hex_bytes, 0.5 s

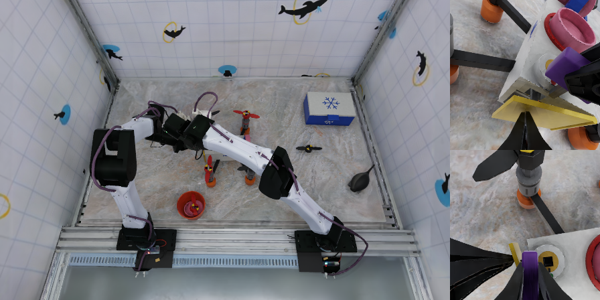R -96 813 507, 5 84 55, 99 2 -11, 10. L -124 861 514, 86 51 3, 30 -45 -84, 0. Camera 950, -2 87 49, 100 2 0

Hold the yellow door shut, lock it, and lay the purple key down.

7ED7EC7F0800800800FFF80B80A77E800800800FE7
